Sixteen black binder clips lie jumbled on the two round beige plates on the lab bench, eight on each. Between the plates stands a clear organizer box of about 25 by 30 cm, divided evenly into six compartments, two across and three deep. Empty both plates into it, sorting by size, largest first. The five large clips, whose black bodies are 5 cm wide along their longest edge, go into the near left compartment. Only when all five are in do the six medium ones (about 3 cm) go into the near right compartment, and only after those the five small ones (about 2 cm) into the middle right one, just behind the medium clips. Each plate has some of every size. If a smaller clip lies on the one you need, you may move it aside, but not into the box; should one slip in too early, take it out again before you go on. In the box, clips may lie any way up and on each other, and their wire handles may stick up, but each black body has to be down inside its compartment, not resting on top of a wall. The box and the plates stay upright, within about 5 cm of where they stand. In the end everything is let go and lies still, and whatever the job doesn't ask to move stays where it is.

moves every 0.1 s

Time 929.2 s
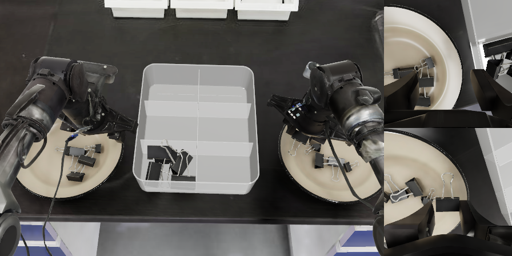C558 R555693367501598521414490550030 L456688365512598518405507529058

L440507511500502512500
L451505509500502510500
L469502505500501507500
L482501502500500505500
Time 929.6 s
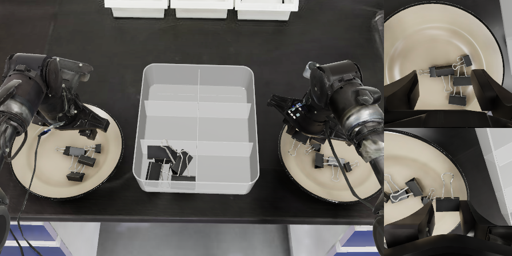C558 R555693367501598521414490550030 L444690368506598518405500531058

L489500500500500503500
L491500500500500503500
L492500500
L492500500
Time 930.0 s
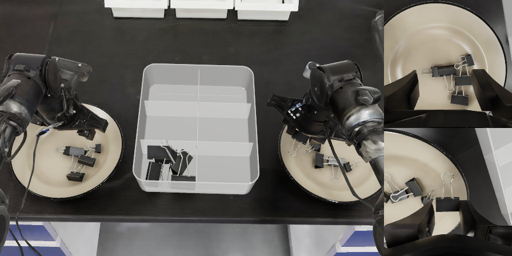C558 R555693367501598521414490550030 L443690369505598518405499531058

L493500500
L495500500
L497500500
hold
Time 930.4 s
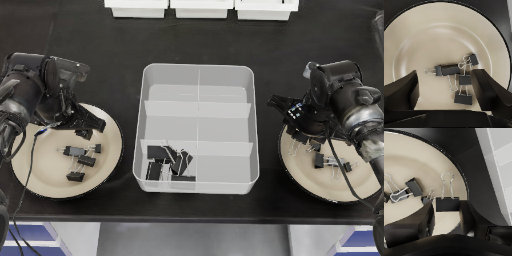C558 R555693367501598521414490550030 L442690369503598518405497531058

hold
hold
R488498498501498501500 L505501491498499500495
R476496497502496502500 L510503482498499499495
R451491493504491504500 L516508473497499499500
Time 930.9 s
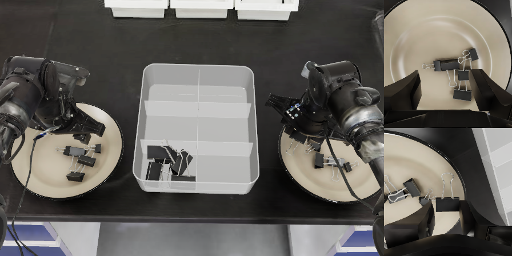C558 R553692367499597522413488548030 L442691365503599516405498530053

R429487489505487506500 L521512470497500499500
R416485487505485507500 L519515481
R412483487505485508500 L513518491
R431499491503488506500 L508517499
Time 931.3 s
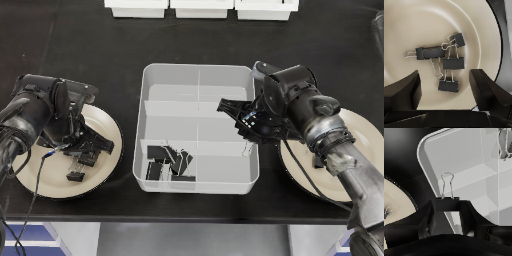C558 R527687364489595527407480531030 L446695359503599514405499530053

R450521492499492503500 L506517501
R474538496494496499500 L506518501
R487542501493499497500 L505520501
R492540502494500497500 L505519500
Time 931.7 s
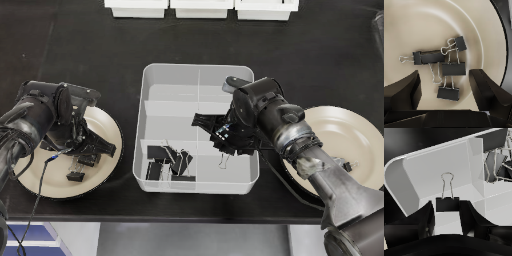C558 R519698363488597522405482527030 L446699360503599515405499530053

R494538500495500498500 L505518500
R495533499497500499500 L505514500
R494530500 L505510499
R494520499 L505507498
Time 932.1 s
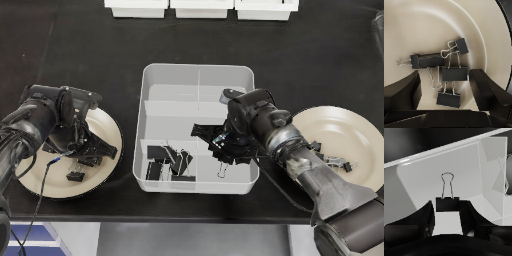C558 R519709364490598519405485528030 L446701360503599515405499530053

R494512498 L505506498
R495505497 L505506498
R495503497 L505506498
R495503497 L504505498
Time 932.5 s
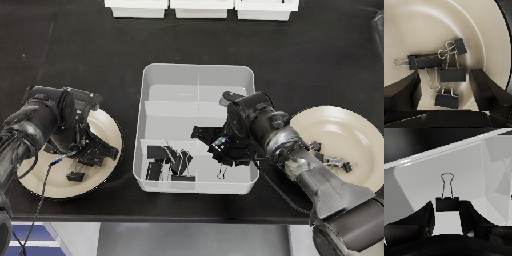C558 R519710364490598519405484529030 L447702360503599515405499531053

R495502497 L503503498
R496502497
R497502498
R498502499
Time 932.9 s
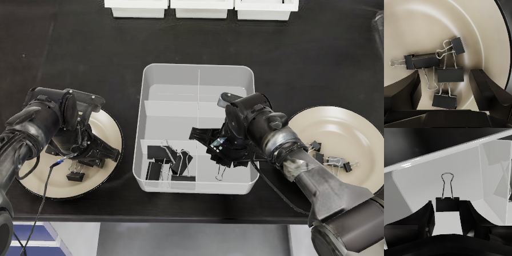C558 R518710363489598519405484528030 L447703360503599514405499531053

hold
hold
hold
hold
